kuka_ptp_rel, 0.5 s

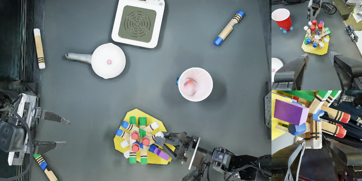R joints 32 17 47 59 -64 -128, -76 -36 107, 31 93 -21, -19 28 94, 37. L joints -12 -53 53 3 32 -4, -53 200 258, -16 -83 -53, -98 19 0, 37. Camera 7 -5 863, 7 6 -100, 0 -100 -6

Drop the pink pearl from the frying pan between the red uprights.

R: PTP_REL {A1 5.77, A2 -8.14, A3 6.76, A4 4.37, A5 0.74, A6 4.01}
R: GRIP(38.3)
L: PTP_REL {A1 17.14, A2 9.00, A3 -3.40, A4 -18.12, A5 7.65, A6 23.46}
L: GRIP(32.3)
